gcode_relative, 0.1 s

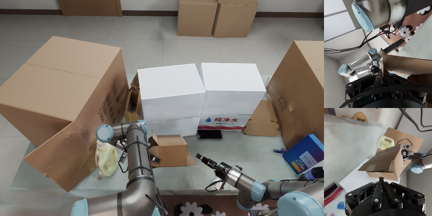R 279 70 265, 63 75 -22, -24 46 86, 0. L 243 281 293, -35 -90 -28, 59 2 -81, 3. Camera -155 259 1239, 61 0 -80, 1 -100 0

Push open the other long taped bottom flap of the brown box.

T1 G91 G1 X7.2 Y7.6 Z-8.0 A-1.4 B-4.6 C5.4 S0.2
T2 G91 G1 X0.3 Y-0.3 Z-0.2 A0.0 B0.0 C0.0 S0.1
